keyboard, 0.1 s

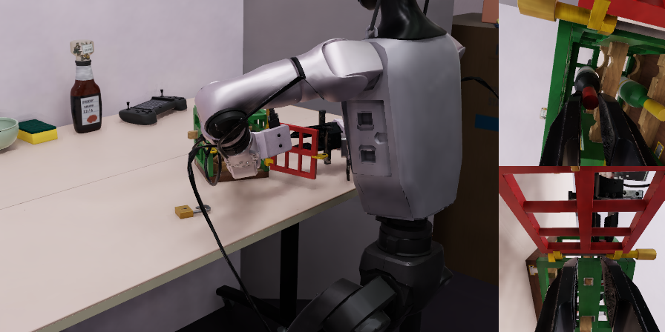R 91 388 1283, -90 2 -43, -1 -100 -2, 19. L -15 364 1264, -2 1 100, 18 98 -1, 12. Camera 466, 0 32 95, 100 0 0

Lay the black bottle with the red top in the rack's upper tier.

R> x1 L> f2 w1 i1 x12
